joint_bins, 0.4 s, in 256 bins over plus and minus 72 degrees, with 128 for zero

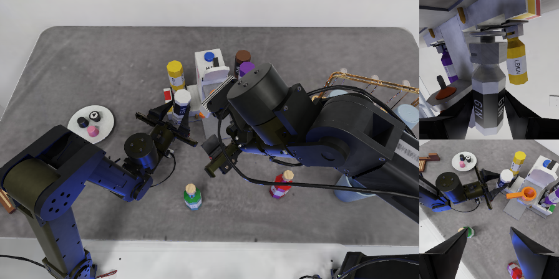R joints 55 82 93 -62 7 6, 232 -18 292, 42 45 -79, 72 -69 -1, 58. L joints -31 111 31 81 -6 -168, 405 90 127, 92 -40 -3, 40 90 20, 42. Camera -1 -3 726, 46 2 -89, 2 -100 -1

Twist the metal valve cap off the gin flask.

128 128 128 128 128 128 157 140 110 122 116 168 193 0
